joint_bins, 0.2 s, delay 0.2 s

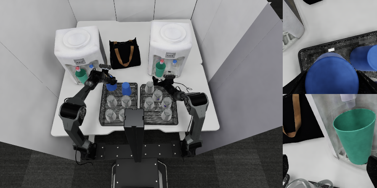R joints 12 114 -48 -15 -44 26, 477 -164 144, 87 38 -31, 27 -90 -34, 99. L joints -15 102 -78 1 43 -1, 432 191 182, 43 -13 -89, -26 -96 1, 60. Camera -162 -4 1091, 47 -2 -88, -3 -100 1

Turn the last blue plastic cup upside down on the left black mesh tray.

123 135 117 123 133 116 254 127 132 134 129 117 126 127
